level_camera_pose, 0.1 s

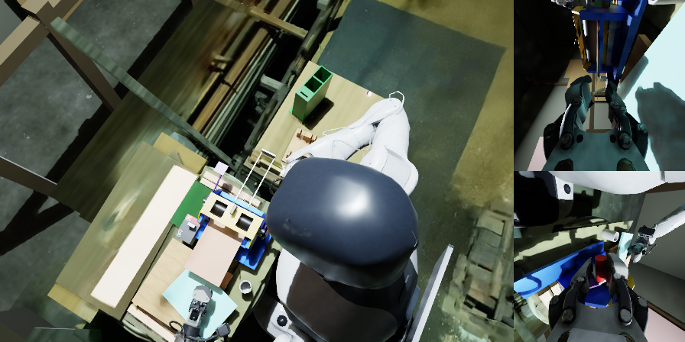R 74 1188 152, -22 63 -75, -29 -77 -57, 23. L -169 1202 -23, 31 2 95, 1 100 -2, 22. Camera 1337, 0 95 31, 100 0 0
R518797288478563425471423443023 L458800244531502595501600498022

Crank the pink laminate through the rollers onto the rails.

R520801291479564426470424443022 L457800245530501595501600498024
